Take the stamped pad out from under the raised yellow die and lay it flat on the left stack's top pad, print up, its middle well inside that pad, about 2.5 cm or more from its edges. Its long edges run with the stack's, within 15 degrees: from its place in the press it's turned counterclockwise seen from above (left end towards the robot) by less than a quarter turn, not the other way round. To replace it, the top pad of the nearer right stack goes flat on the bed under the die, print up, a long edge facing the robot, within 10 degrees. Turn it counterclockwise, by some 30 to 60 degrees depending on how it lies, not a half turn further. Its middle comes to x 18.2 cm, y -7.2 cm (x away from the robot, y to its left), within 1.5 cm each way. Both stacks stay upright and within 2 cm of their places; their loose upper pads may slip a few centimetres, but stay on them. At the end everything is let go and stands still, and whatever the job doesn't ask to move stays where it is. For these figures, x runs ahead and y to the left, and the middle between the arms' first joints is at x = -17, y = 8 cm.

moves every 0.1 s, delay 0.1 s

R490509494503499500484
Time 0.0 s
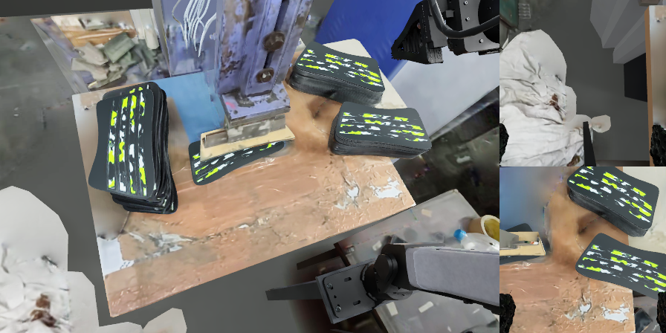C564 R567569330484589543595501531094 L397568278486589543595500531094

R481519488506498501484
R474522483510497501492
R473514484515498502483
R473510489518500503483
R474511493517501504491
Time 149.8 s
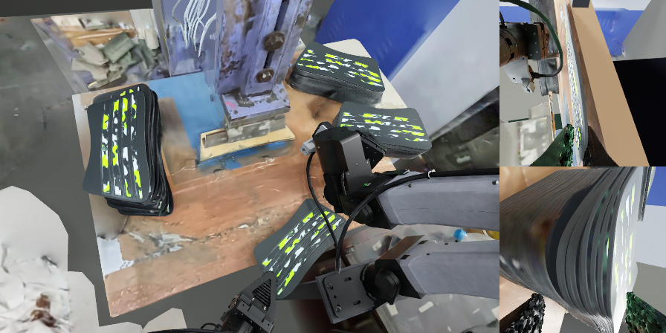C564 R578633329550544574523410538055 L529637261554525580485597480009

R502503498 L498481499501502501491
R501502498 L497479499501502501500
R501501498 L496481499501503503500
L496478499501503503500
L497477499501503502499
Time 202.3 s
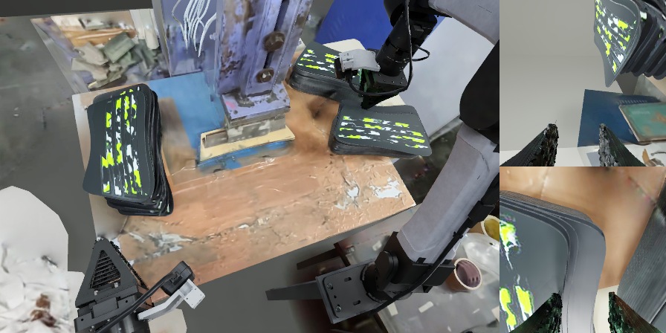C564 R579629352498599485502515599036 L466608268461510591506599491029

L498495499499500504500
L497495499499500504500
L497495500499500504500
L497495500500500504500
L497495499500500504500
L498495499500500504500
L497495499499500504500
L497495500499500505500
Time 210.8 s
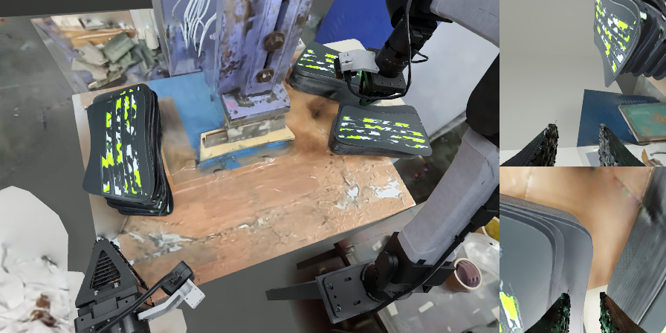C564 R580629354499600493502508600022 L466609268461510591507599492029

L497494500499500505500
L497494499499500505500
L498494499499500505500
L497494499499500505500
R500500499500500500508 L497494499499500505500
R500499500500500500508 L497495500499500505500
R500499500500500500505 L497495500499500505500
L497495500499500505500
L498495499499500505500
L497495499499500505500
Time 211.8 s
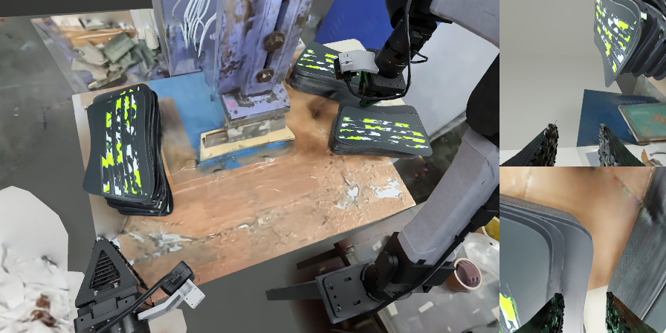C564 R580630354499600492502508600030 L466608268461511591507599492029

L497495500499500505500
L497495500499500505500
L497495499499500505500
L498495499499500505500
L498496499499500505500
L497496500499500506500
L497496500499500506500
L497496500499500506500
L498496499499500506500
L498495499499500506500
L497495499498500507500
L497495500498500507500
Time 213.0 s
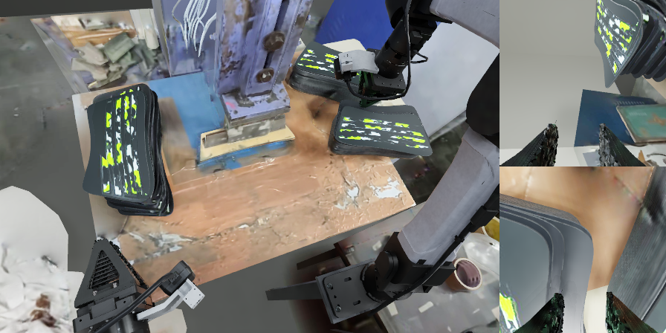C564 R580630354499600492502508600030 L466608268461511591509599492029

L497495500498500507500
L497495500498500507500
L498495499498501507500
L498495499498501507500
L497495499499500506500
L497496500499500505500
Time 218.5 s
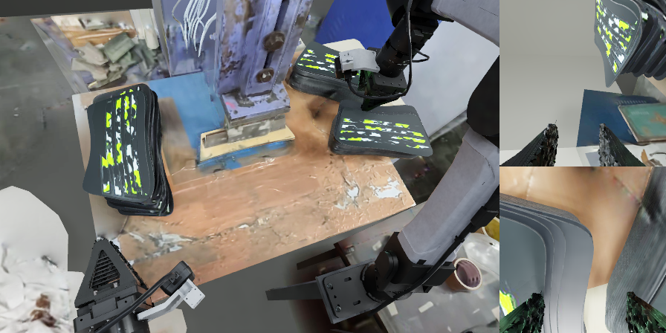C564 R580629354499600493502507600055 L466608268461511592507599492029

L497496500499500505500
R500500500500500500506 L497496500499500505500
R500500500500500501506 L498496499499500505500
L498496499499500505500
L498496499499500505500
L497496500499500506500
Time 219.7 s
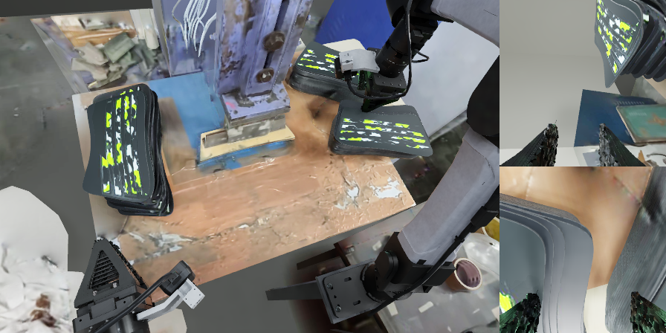C564 R580629354499600493502507600061 L466608268461511591509599492029

L497495500498500507500
L497495499498500507500
L498495499498501507500
L497495499498501507500
L497495500498500507500
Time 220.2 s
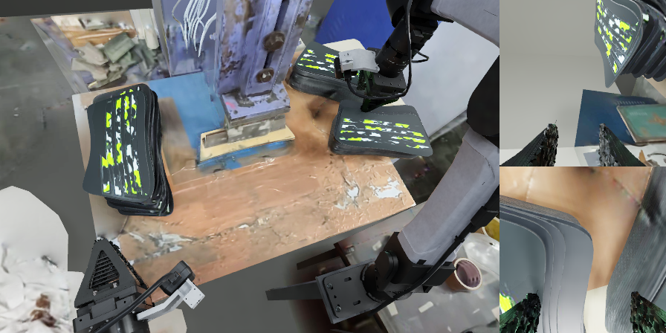C564 R579629354498600493502507600061 L466608268461511591508599492029

L497496500499500505500
L497496500499500505500
L498496499499500504500
L498496499499500504500
L497496499499500504500
L497496500499500504500
L497496500499500504500
L498496500499500504500
L498496499500500503500
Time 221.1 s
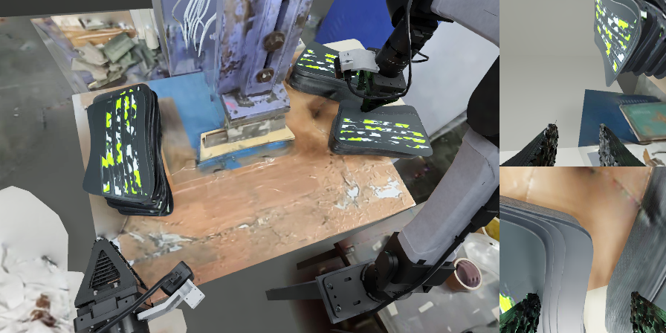C564 R579629354498600493502507600061 L466608268461511592505599491029

L498496499500500503500
R500499500 L498495500500500503500
R500499500500500499489 L498495500500500504500
R500499500500500499489 L498496500499500504500
R500499500500500500493 L498495499499500504500
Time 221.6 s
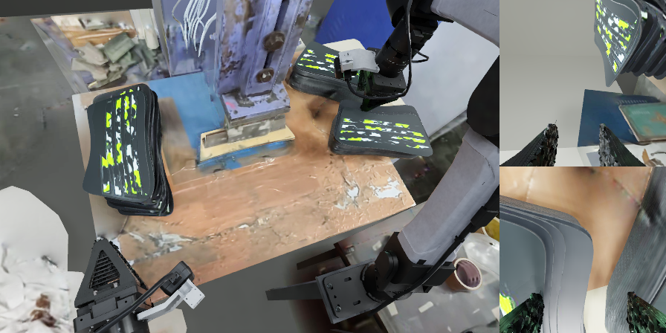C564 R579629354498600493502507600051 L466608268461511591507599491029

L498496499499500505500
L498496500499500505500
L498495500499500505500
R500499500500500499486 L498495500499500505500
R500499500500500499486 L498496499499500505500
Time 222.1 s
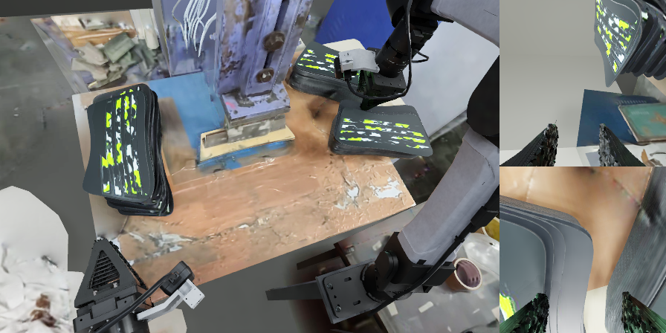C564 R579629354498600493502507600043 L466608268461511591507599492029

R501499500500500500493 L498495499499500505500
L498495500499500505500
L498495500499500505500
L498496500499500506500
R500499500500500500490 L498495499499500505500
R500499500500500500490 L498495500499500505500
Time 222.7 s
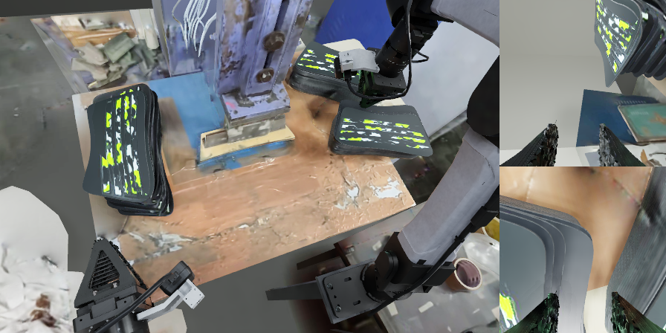C564 R579629354498600493502507600032 L466608268461511591508599492029

R500499500500500500495 L498495500499500506500
L498495500499500506500
L498495499499500506500
L498495499498500506500
L498495500498500507500
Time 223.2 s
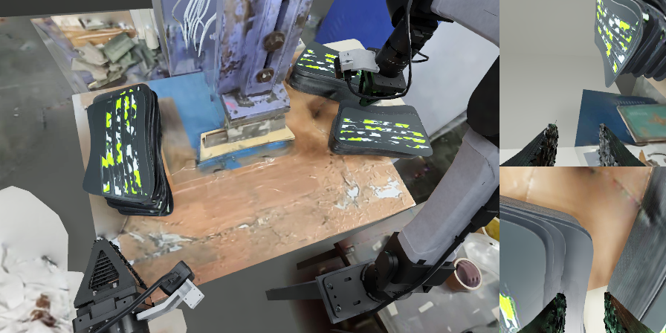C564 R579629354498600493502507600027 L466608268461511591509599492029

L498495500498500507500
R500500500 L498495500498500507500
R500501500 L498495499498501507500
L498495499498501507500
L498495500499500506500
L498496500499500505500
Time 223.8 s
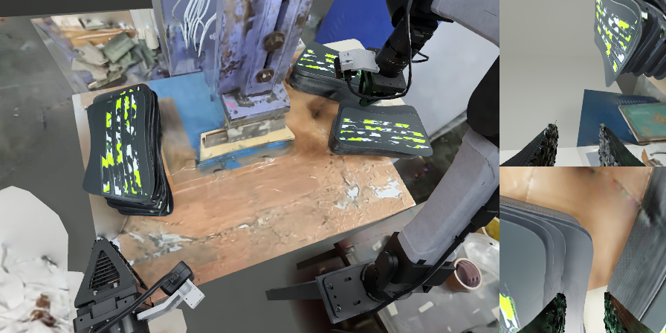C564 R579629354498600493502507600027 L466608268461511592507599491029

L497495500499500504500
L497496499499500505500
L497496499499500504500
L497496499499500504500
L497496500499500504500
L497496500499500504500
L497496499499500504500
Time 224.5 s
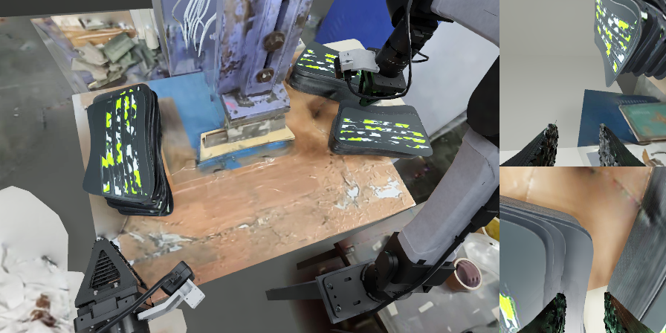C564 R579629354498600493502507600027 L466608268461511592506599491029

L498496499500500504500
L497496499500500504500
L497496500499500504500
L497496500499500505500
L497496499499500505500
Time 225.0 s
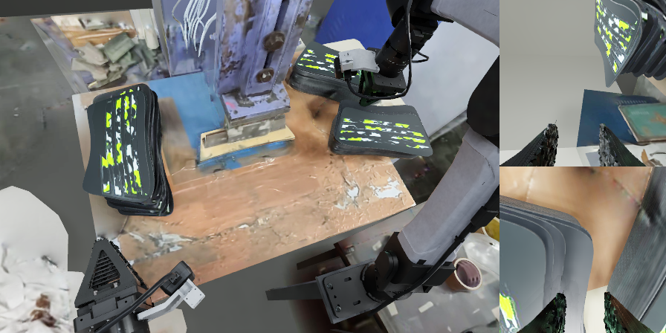C564 R579629354498600493502507600027 L466608268461511592507599491029

R500501500500500500508 L498496499499500505500
R500501500500500500508 L497496499499500505500
R500501500500500500505 L497496500499500505500
L497496500499500505500
L497496499499500505500
L498496499499500505500
L497496499499500505500
L497496500499500505500
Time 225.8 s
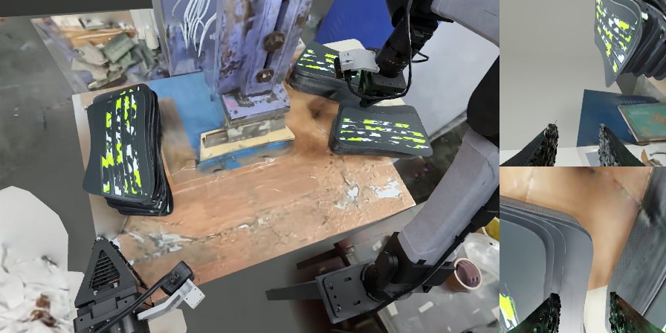C564 R579629354498600493502507600035 L466608268461511592507599492029

L497496500499500505500
R500502500 L497496500499500505500
L498496499499500505500
L498496499499500505500
L497496499499500505500
L497496500499500506500
R500500500500500500506 L497496500499500506500
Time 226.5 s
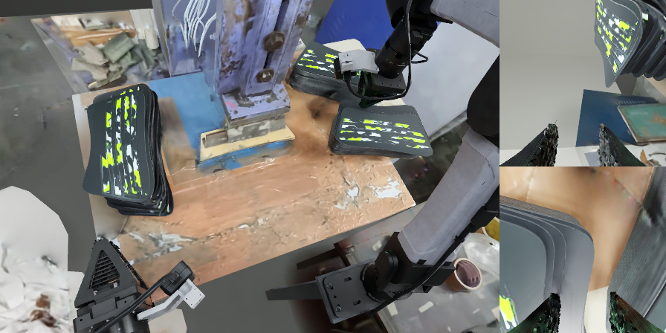C564 R579629354498600493502507600035 L466608268461511591508599492029

R500500500500500500506 L497496500499500506500
L498496499499500506500
L498496499499500506500
L497495499498500507500
L497495500498500507500
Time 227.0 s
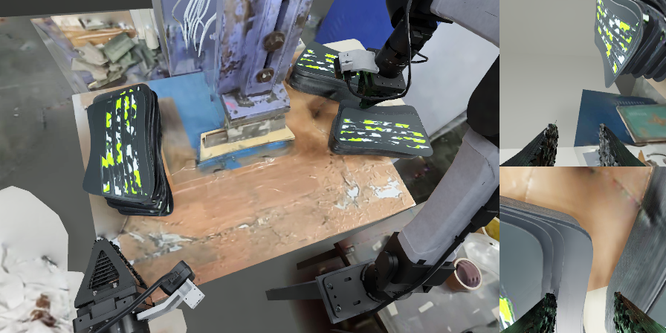C564 R579629354498600493502507600040 L466608268461511591509599492029

R500500500500500500505 L497495500498500507500
R500500500500500500505 L497495499498500507500
L498495499498501507500
L497495499498501507500
L497495500498500506500
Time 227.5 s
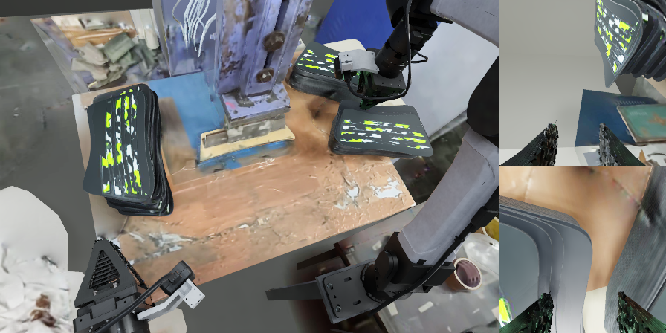C564 R579629354498600493502507600044 L466608268461511591507599492029

L497495500499500505500
L497495499499500504500
L498495499499500504500
L497495499499500504500
L497495500499500504500
L497495500499500504500
L497495500500500504500
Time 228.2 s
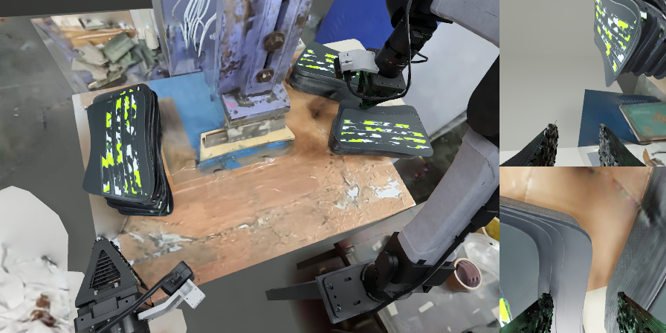C564 R579629354498600493502507600044 L466608268461511592505599491029

L498495499500500503500
L498495499500500503500
L497495500500500504500
L497495500499500504500
L497495499499500505500
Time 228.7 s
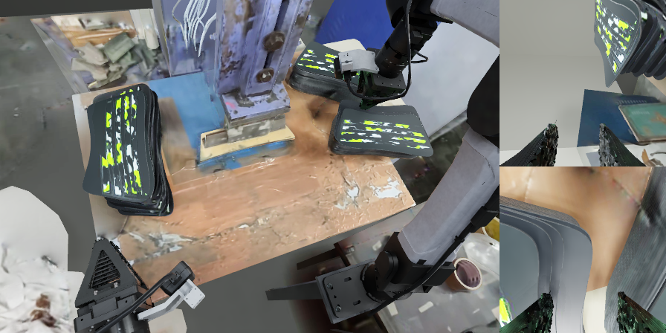C564 R579629354498600493502507600044 L466608268461511591507599491029

L498496499499500505500
L498496499499500505500
R500500499500500500505 L497496500499500505500
R500500499500500500505 L497496500499500506500
L497496500499500506500
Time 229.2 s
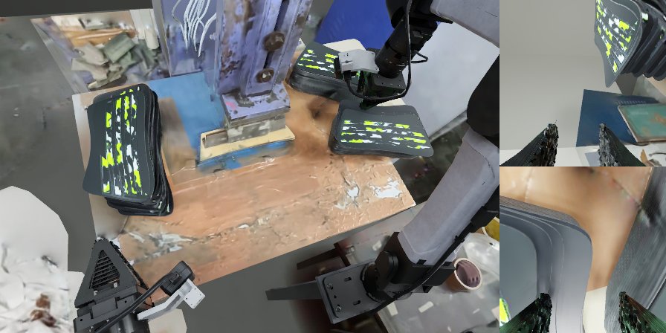C564 R579630354498600493502507600048 L466608268461511591508599492029

L498496499499500506500
L498496499499500506500
L497495500499500506500
R500500501500500500506 L497495500498500507500
R500499501500500500506 L497495499498500507500
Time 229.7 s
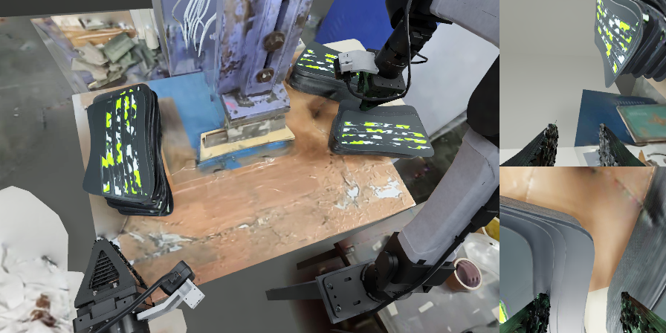C564 R579630353498600493502507600051 L466608268461511591509599492029

L498496499498501507500
L497496499498500507500
L497496500498500507500
L497495500498500506500
R500500501500500500506 L497495499499500506500
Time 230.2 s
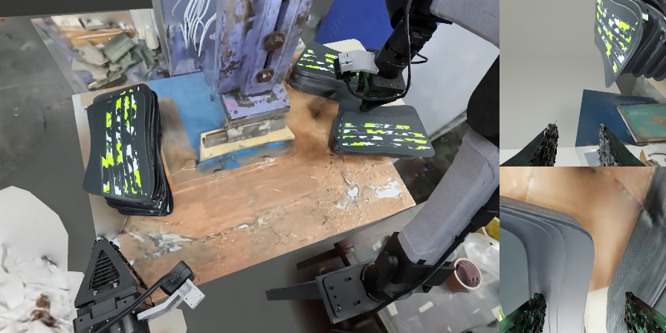C564 R579630353498600493502507600054 L466608268461511591507599492029

R500499501500500500506 L498496499499500505500
L497495499499500505500
L497495500499500505500
L497496500499500505500
L497496499499500505500
R500499501500500500505 L498496499499500505500
R500500500500500500505 L497495500499500505500
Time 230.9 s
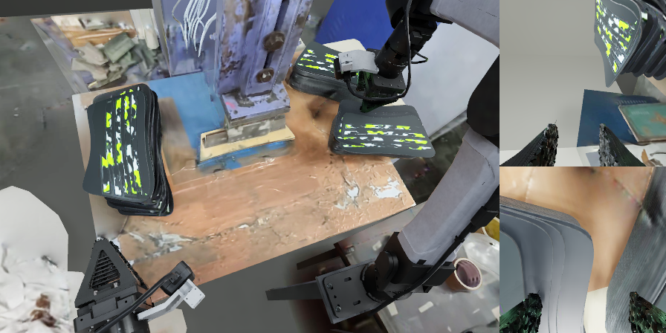C564 R579629354498600493502507600061 L466608268461511592507599491029

L497495500499500505500
L497496499499500505500
L498496499499500505500
L497495500499500505500
R500501499499500500505 L497495500499500505500
R500501499499500500505 L497496499499500505500
L498496499499500505500
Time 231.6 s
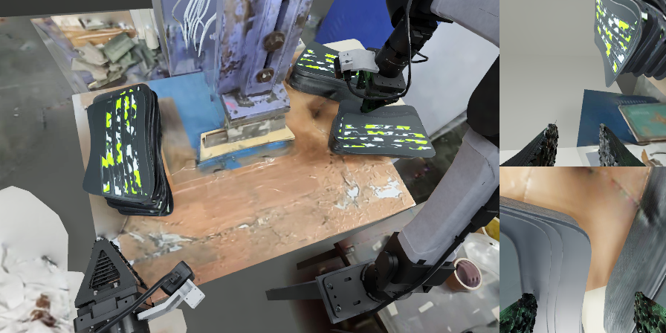C564 R579629354498600493502507600067 L466608268461511592507599491029

L498495499499500505500
L497495500499500505500
L497495500499500505500
L497496500499500505500
L498496499499500505500
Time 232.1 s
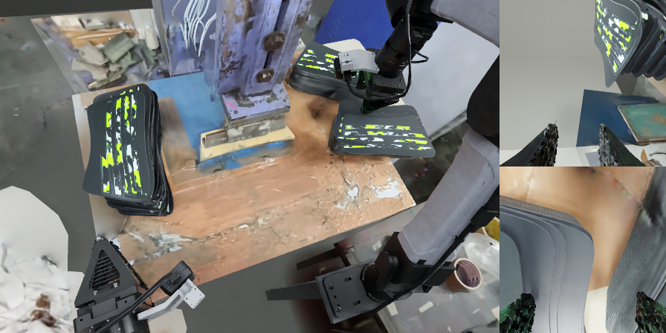C564 R579629353498600493502508600067 L466608268461511591507599492029

L498495499499500505500
L497495499499500505500
L497495500499500506500
L497496500499500506500
L497495500499500506500
L498495499499500506500
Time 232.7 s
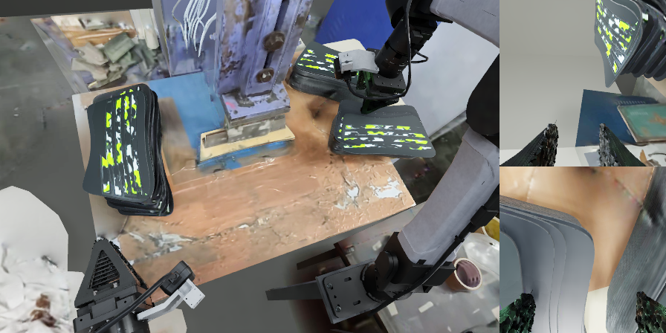C564 R579629353498600492502508600068 L466608268461511591508599492029

L498495499499500506500
L497495500498500507500
L497495500498500507500
L497495499498500507500
L498495499498501507500
R500500499 L498495499498501507500
R500500498 L497495500498500507500
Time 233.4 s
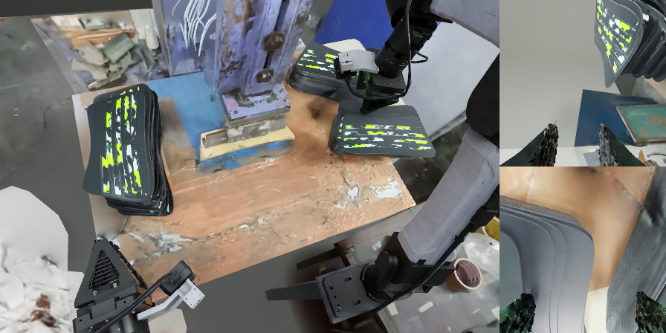C564 R579629353498600492502508600068 L466608268461511591508599492029

R500500497 L497495500499500506500
R500500495 L497495500499500505500
R500500494 L498495499499500505500
R500500493 L498496499499500505500
R500500493 L497495499499500505500
R500500493 L497495500499500505500
R499499493 L497495500499500505500
R499499493 L497496499499500505500
R500500493 L498496499499500505500
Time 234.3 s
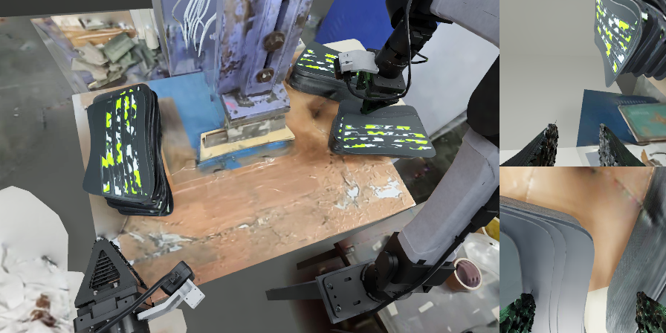C564 R579629353498600494502506600068 L466608268461511592507599492029

R500500493 L497495499499500505500
R500500494 L497495500499500505500
R500500494 L497495500499500505500
R500500495 L497496499499500505500
R500500495 L498496499499500505500
R499500495 L497495499499500505500
R500500495 L497495500499500505500
R500500495 L497495500499500505500
R500500496 L497496500499500505500
R500500496 L498496499499500505500
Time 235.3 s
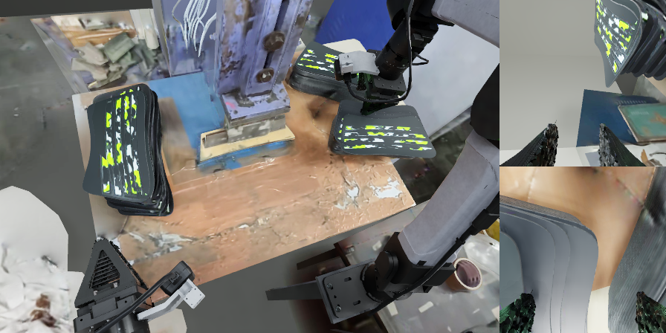C564 R579629353498600494502506600068 L466608268461511592507599492029

R500500498 L498496499499500505500
L497495500499500505500
R500499502 L497495500499500506500
R500499506 L497496500499500506500
R500499508504500499500 L498495499499500506500
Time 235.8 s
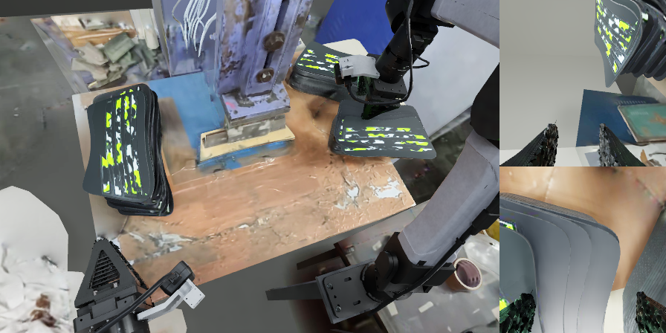C564 R579630350498599489502511599068 L466608268461511591508599492029

R500499509504500499500 L498495499499500506500
R501499509504500499500 L497495499499500506500
R501499508504500499500 L497495500498500507500
R501499508504500499500 L497495500498500507500
R501493509504500499500 L497495499498500507500
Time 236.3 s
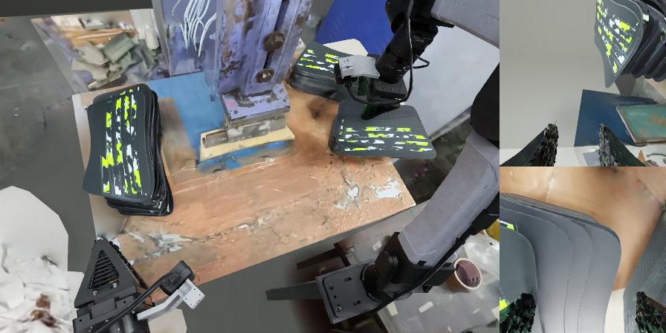C564 R579630350498599490502510599068 L466608268461511591509599492029

R501488510504500499500 L498495499498501507500
R501478509504500500500 L498495499498501507500
R501468507503500500500 L497495500498500507500
R501468494508502497500 L497495500499500506500
R501472478513503493500 L497496499499500505500
R502477467518504491492 L498495499499500505500
R502479473523505489492 L497495500499500505500
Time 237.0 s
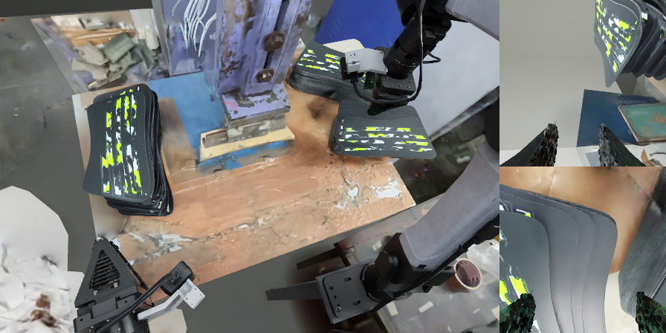C564 R579622344502600499503501600065 L466608268461511592507599492029

R503482482527506488490 L497495500499500505500
R504485485528507488494 L497495500499500505500
R505486486528507488492 L498495499499500505500
R506485488529507488495 L498496499499500505500
R506487491530508488493 L498495499499500505500
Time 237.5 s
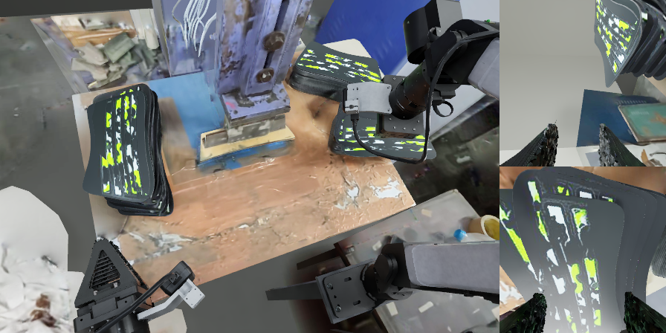C564 R579618329516595527504472596051 L466608268461511592507599492029

R506489492530508489495 L497495500499500505500
R506491496530509489493 L497496500499500505500
R506491499531509489495 L497495500499500505500
R506492501531510489493 L498496499499500505500
R507491501532510490495 L498496499499500505500
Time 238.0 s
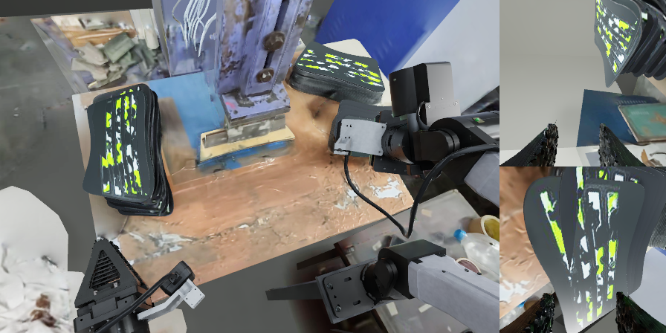C564 R580621320529580552500445584040 L466608268461511592507599492029

R508490501533511490493 L497495499499500505500
R508489499534511491495 L497495500499500505500
R507489499534512491494 L497495500499500505500
R507489499534512492500 L497496499499500505500
R507492503527511496500 L498495499499500505500
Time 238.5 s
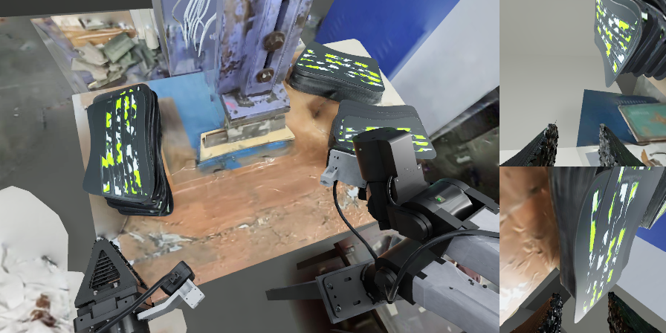C564 R580625316541556572491424564031 L466608268461511592507599492029

R507493505521510500500 L497495500499500505500
R505491508517509503500 L497495500499500505500
R502495508513507503500 L497496499499500505500
R500498507510505503500 L498495499499500505500
R499499506509504503500 L497495499499500505500
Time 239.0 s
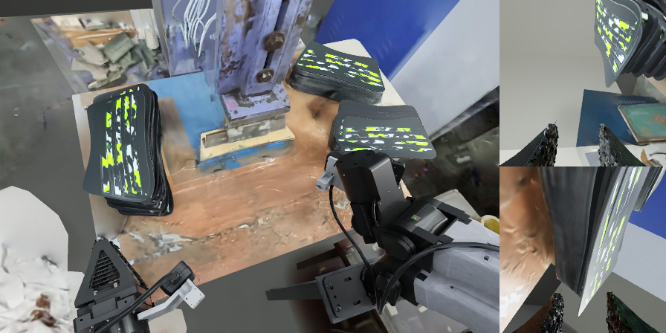C564 R582628316547547575492417556031 L466608268461511591508599492029

R499497506509503503500 L497495500499500506500
R499497507509503503500 L497496500499500506500
R499498506508503503500 L497496499499500506500
R499499506507503502500 L498495499499500506500
R500497506507503502500 L497495500498500506500
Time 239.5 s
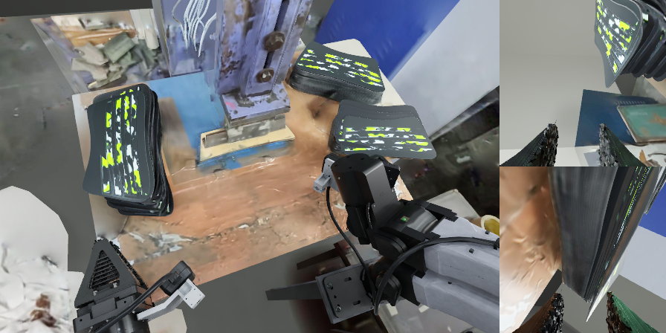C564 R582630316546546576493417555031 L466608268461511591509599492029

R500494506508503502500 L497495500498500507500
R500492505508503503500 L497496500498500507500
R500491505507503502500 L498495499498501507500
R501492504506503502500 L498495499498501507500
R501492504506503502500 L497495499499500506500
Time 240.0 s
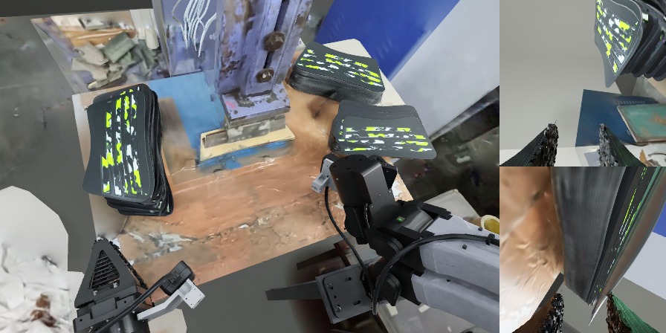C564 R582631317546545576494416554031 L466608268461511591507599492029

R501493503505503501500 L497496500499500505500
R501495502504502501500 L497495500499500505500
R500497502 L497495500499500505500
R500498501 L498496499499500505500
L498496499499500505500
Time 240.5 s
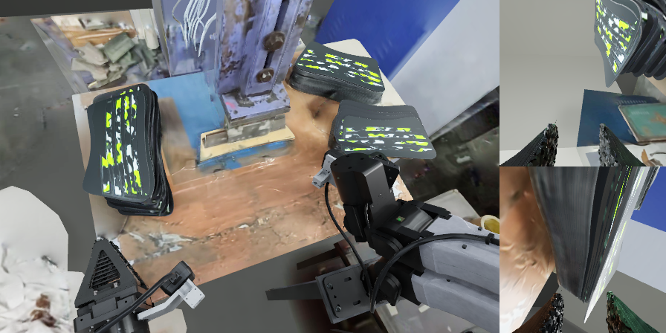C564 R582629318548542577496413549031 L466608268461511592507599491029

L498495499499500505500
L497495500499500505500
R499501504 L497495500499500505500
R499501508 L497496499499500505500
R498501511 L498496499499500505500
R498500513 L497495499499500505500
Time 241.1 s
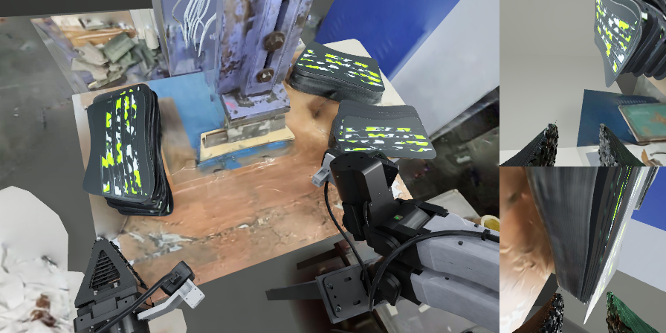C564 R583630318549542576496413550031 L466608268461511592507599491029

R495499513 L497495500499500505500
R493499514500497502500 L497495500499500505500
R492499514500496502500 L497496500499500505500
R492499515500496502500 L498496499499500505500
R492497513501496503500 L498496499499500505500
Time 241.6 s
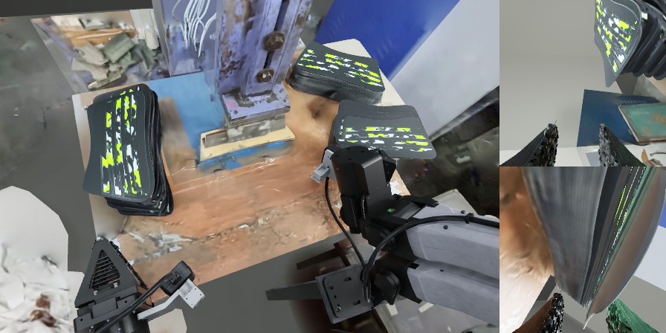C564 R583631321551542575495414551031 L466608268461511592507599492029

R492496511501496503500 L497495499499500505500
R492496509501496502500 L497495500499500505500
R493497507500497502500 L497496500499500505500
R493498507499497502500 L497496500499500505500
R493499506499497502500 L498496499499500505500
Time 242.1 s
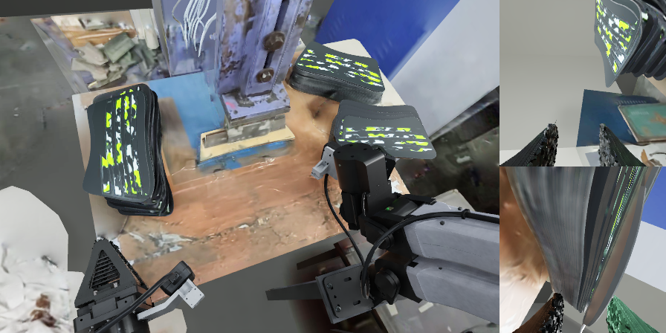C564 R583630322550541576496413550031 L466608268461511592507599492029

R494498505499497501500 L498495499499500505500
R496499504 L497495499499500505500
R498500502 L497496500499500506500
L497495500499500506500
L497495499499500506500
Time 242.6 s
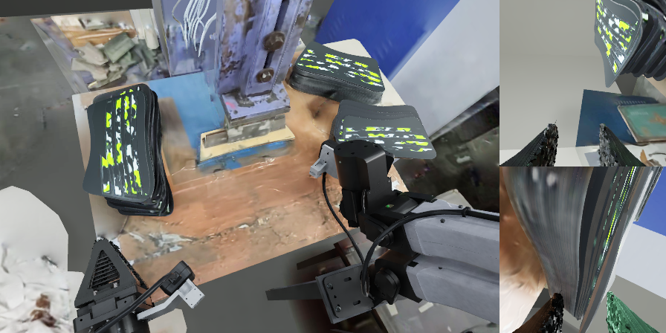C564 R581630323547543577495414551031 L466608268461511591508599492029

L498495499499500506500
L497495500498500506500
L497495500498500507500
L497496500498500507500
R500496499 L498495499498501507500
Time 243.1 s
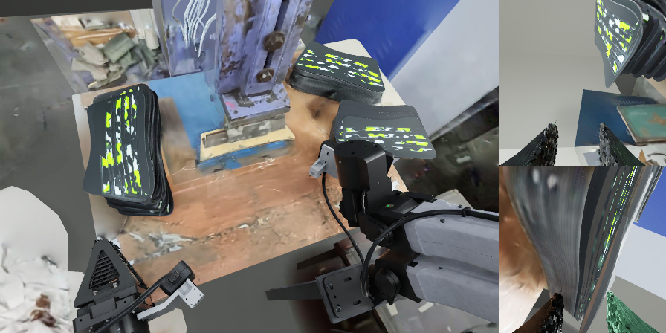C564 R581630323547543577495414551031 L466608268461511591508599492029

R501493498 L498495499498501507500
R501490497 L498496499499500506500
R502490496 L497496500499500505500
R502492495498501499495 L497495500499500505500
R503493495497501498495 L497496500499500505500
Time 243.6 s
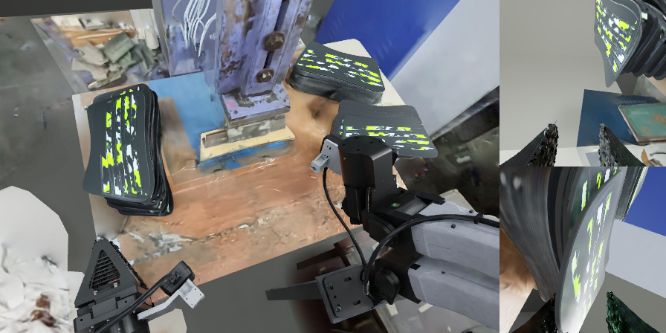C564 R580626324546541579497412548029 L466608268461511592507599492029

R503497494497500498500 L498496499499500505500
R503499494497501498500 L498496499499500505500
R503502495497500498500 L497495499499500505500
R502502496497500498500 L497495500499500505500
R502501496 L497496500499500505500
